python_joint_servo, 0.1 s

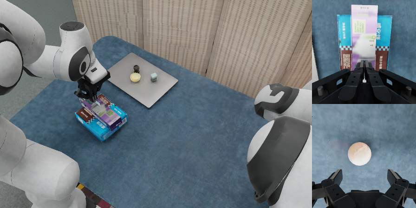R joints -18 17 18 -125 4 140 30, 554 -232 112, -2 13 -99, -98 -19 0, 85. L joints 13 -11 12 -158 3 146 75, 347 407 128, -2 -2 -100, -99 14 1, 1. Camera -62 -162 943, 51 34 -79, 56 -83 0
right.servo_j([-0.319, 0.300, 0.319, -2.185, 0.062, 2.443, 0.532])
right.gripper.move(0.085)
left.servo_j([0.220, -0.194, 0.214, -2.759, 0.058, 2.545, 1.312])
left.gripper.move(0.001)

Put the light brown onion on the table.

right.servo_j([-0.339, 0.329, 0.323, -2.139, 0.095, 2.411, 0.497])
left.servo_j([0.218, -0.192, 0.202, -2.792, 0.076, 2.599, 1.285])
left.gripper.move(0.000)
